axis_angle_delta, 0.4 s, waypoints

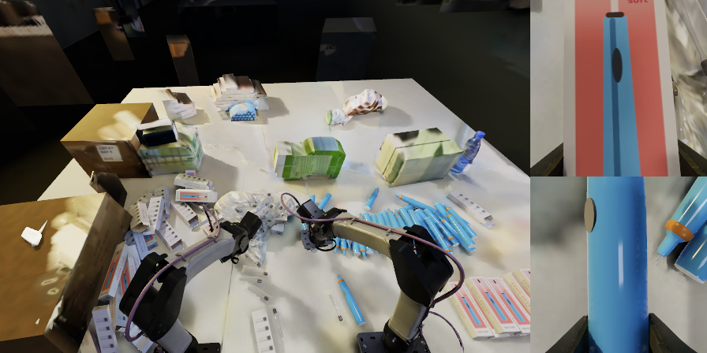R 324 -120 76, 26 4 -97, 15 -99 0, 28. L 311 203 107, 41 36 -84, 60 -80 -5, 49. Camera -98 61 882, 70 -2 -71, -5 -100 -2

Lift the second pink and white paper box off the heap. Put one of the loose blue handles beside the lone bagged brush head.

right position: 0.3 0.2 1.5; rotation: 0.22 -0.97 0.06 2.6; gripper: 2.3
left position: 0.3 -0.4 1.5; rotation: -0.48 -0.87 0.06 2.6; gripper: 4.3
